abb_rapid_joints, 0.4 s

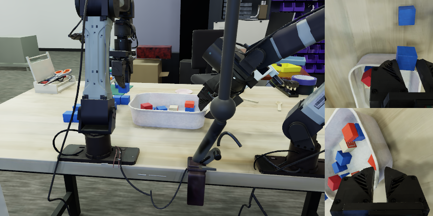R joints 64 59 27 -20 24 94, 193 -28 58, 62 32 -72, -40 -66 -64, 17. L joints 2 106 93 -84 -1 -82, 311 260 109, -12 1 -99, 99 -10 -12, 30. Camera -547 22 349, 93 10 -36, 11 -99 0
T_ROB_R: MoveAbsJ [64.1,58.8,27.1,-20.3,24.4,94.2], vmax, fine, tool0;
T_ROB_R: g_MoveTo 16.5;
T_ROB_L: MoveAbsJ [1.7,105.5,92.5,-83.9,-1.2,-82.4], vmax, fine, tool0;
T_ROB_L: g_MoveTo 30.5;

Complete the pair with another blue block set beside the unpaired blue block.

T_ROB_R: g_MoveTo 15.8;
T_ROB_L: MoveAbsJ [2.9,106.8,84.2,-73.5,-0.6,-88.8], vmax, fine, tool0;
T_ROB_L: g_MoveTo 17.8;
